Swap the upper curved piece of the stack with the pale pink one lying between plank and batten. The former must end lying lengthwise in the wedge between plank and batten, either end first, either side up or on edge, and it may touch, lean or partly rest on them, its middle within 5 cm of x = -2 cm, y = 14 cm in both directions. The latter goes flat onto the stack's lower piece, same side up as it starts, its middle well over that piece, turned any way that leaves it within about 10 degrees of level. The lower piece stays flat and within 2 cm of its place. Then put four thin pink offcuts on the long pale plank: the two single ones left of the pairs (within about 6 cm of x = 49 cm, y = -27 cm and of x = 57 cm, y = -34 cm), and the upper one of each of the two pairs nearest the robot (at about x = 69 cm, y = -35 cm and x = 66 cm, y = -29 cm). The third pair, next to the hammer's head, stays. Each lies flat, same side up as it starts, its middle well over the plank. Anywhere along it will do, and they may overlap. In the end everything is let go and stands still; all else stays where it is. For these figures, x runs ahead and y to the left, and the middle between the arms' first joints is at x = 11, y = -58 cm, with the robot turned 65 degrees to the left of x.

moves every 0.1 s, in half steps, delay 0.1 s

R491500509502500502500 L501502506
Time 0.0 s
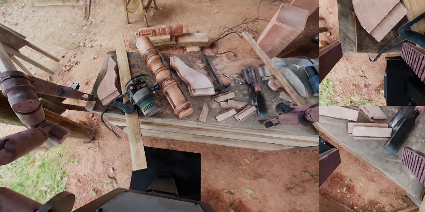C567 R616654298503595531583481552082e641626247 L398654325504596528599501485082e369628282

R483504512 L500498518
R469506526505500505500 L502500530502494500500
R457506540507498509500e502494502 L503500538502492500500e473476513
R440506554510498513500e495496507 L504502550502490500500e470470516
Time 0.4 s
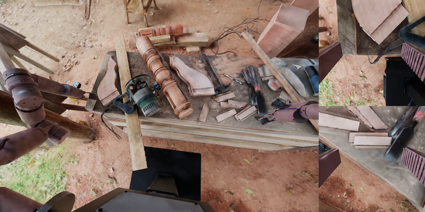C567 R608654306498593537584482551082e637627249 L399655331503596528599500487082e367626283

R431506565512498513500 L501504558502490502500
R415508577514498516500 L504506568504490500500
R406508584514496518500 L505506576504488500500
R402508587514496518500 L505506576504488500500
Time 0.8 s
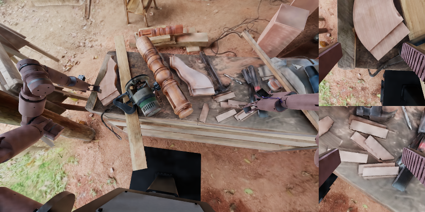C567 R593654321487588546585485550082e631628251 L400658342501596528600501494082e366622287

R402510587514498518500 L505506576504488500500
R402510585517498520500 L505506576502488500500
R404510584516498518500 L506504578502488500500
R404512584514496518500 L506504578504488500500
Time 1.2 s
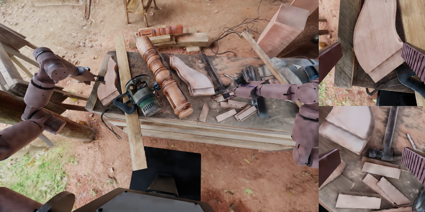C567 R570654344473576559586491550082e616632253 L401661359499596529600501502082e371617292

R402512585514496518500 L508504578504488500500
R404512584514498518500 L507504576504488500500
R402512585516498518500 L507502576504488500500
R411512577514498516500 L505502570502490500500
